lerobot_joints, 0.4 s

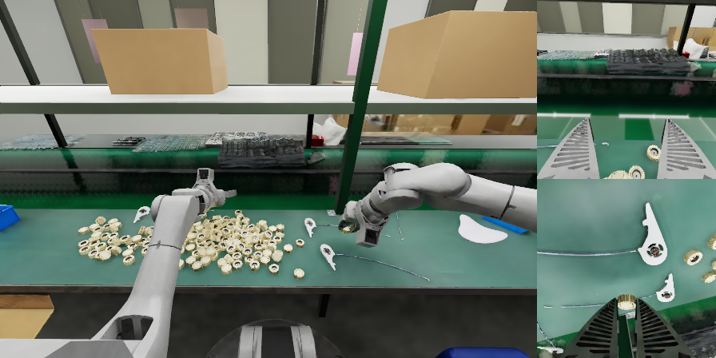R joints -35 -70 -61 -117 -55 22 59, 352 -247 79, 58 3 -81, 18 97 17, 29. L joints 67 0 0 -101 -1 54 -1, 516 224 125, 90 -2 -43, -1 -100 2, 119. Base. Camera -242 26 576, 89 0 -46, 0 -100 0
{"right_j1.pos": -35.3, "right_j2.pos": -69.8, "right_j3.pos": -60.5, "right_j4.pos": -116.9, "right_j5.pos": -54.8, "right_j6.pos": 22.1, "right_j7.pos": 58.8, "right_grip.pos": 24, "left_j1.pos": 67.3, "left_j2.pos": 0.1, "left_j3.pos": -0.3, "left_j4.pos": -101.2, "left_j5.pos": -1.1, "left_j6.pos": 53.7, "left_j7.pos": -0.7, "left_grip.pos": 99, "forward.pos": 0.0, "left.pos": 0.0, "turn_left.pos": 0.0}

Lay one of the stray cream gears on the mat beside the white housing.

{"right_j1.pos": -35.9, "right_j2.pos": -70.9, "right_j3.pos": -63.5, "right_j4.pos": -117.8, "right_j5.pos": -69.6, "right_j6.pos": 27.9, "right_j7.pos": 52.5, "right_grip.pos": 0, "left_j1.pos": 67.3, "left_j2.pos": 0.1, "left_j3.pos": -0.3, "left_j4.pos": -101.2, "left_j5.pos": -1.1, "left_j6.pos": 53.7, "left_j7.pos": -0.7, "left_grip.pos": 99, "forward.pos": 0.0, "left.pos": 0.0, "turn_left.pos": 0.0}
